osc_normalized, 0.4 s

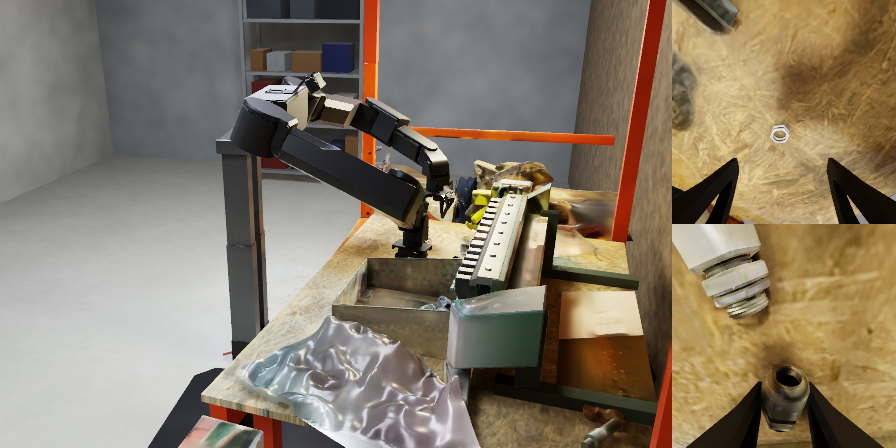R 481 41 18, -2 -4 -100, 95 -32 -1, 33. L 538 321 102, -1 0 -100, -86 -52 1, 68. Base. Camera 534 -1683 797, -15 93 -34, 99 16 0

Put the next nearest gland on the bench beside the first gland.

[0.003, -0.008, -0.001, 0.000, -0.001, -0.006, -0.28, 0.000, 0.000, 0.000, 0.000, 0.000, 0.000, -0.39, 0.000, 0.000, 0.000]
